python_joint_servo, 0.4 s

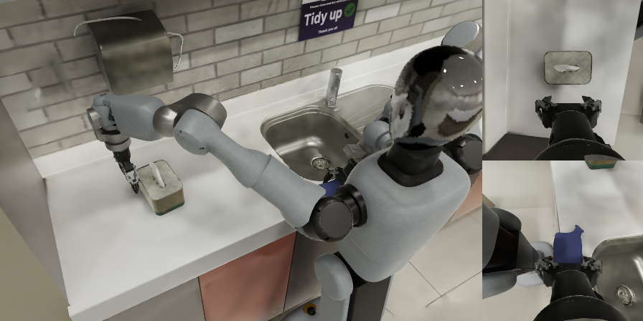R joints -118 -55 57 140 88 -19 6, 251 -60 1, 10 41 -91, 99 -13 5, 102. L joints 117 54 -21 -53 -66 -18 70, 526 566 120, 0 0 -100, -99 -11 0, 99. Camera -363 627 1056, 62 -33 -71, -46 -89 1
right.servo_j([-2.057, -0.963, 0.994, 2.439, 1.532, -0.327, 0.112])
right.gripper.move(0.102)
left.servo_j([2.049, 0.946, -0.374, -0.924, -1.149, -0.312, 1.225])
left.gripper.move(0.099)

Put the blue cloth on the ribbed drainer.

right.servo_j([-2.079, -0.968, 0.991, 2.434, 1.520, -0.318, 0.125])
